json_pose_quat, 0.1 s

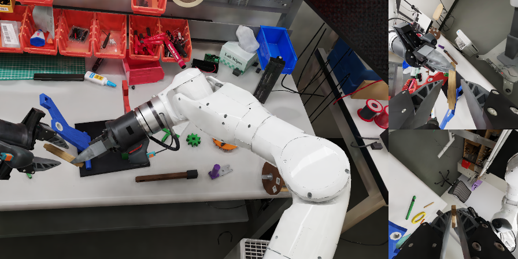R 360 130 218, -44 81 -39, -66 0 75, 9. L 361 164 223, 26 -65 -71, -67 41 -62, 34. Camera -15 -8 858, 60 -15 -79, 0 -98 18
{"right": {"position": [0.360, 0.130, 0.218], "rotation": [0.033, -0.441, 0.708, 0.551], "gripper": 0.009}, "left": {"position": [0.361, 0.164, 0.223], "rotation": [0.019, 0.393, -0.838, 0.377], "gripper": 0.034}}

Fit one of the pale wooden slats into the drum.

{"right": {"gripper": 0.000}, "left": {"position": [0.362, 0.160, 0.219], "rotation": [0.021, 0.393, -0.839, 0.376], "gripper": 0.033}}
